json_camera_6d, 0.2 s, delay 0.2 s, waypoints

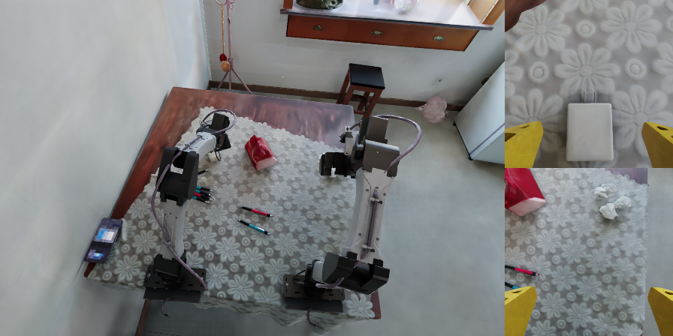R 270 0 794, 2 9 100, 100 6 -3, 94. L -173 -96 1154, -21 2 98, 93 -30 21, 82. Camera 968, 3 -57 -82
{"right": {"position": [0.270, 0.000, 0.794], "rotation": [0.058, -0.994, 0.094, 0.998, 0.056, -0.026], "gripper": 0.094}, "left": {"position": [-0.173, -0.096, 1.154], "rotation": [-0.299, -0.953, -0.051, 0.930, -0.303, 0.210], "gripper": 0.082}}

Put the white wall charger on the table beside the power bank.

{"right": {"position": [0.270, 0.000, 0.794], "rotation": [0.057, -0.994, 0.093, 0.998, 0.055, -0.026], "gripper": 0.094}, "left": {"position": [-0.175, -0.079, 1.175], "rotation": [-0.292, -0.956, -0.036, 0.931, -0.293, 0.218], "gripper": 0.082}}
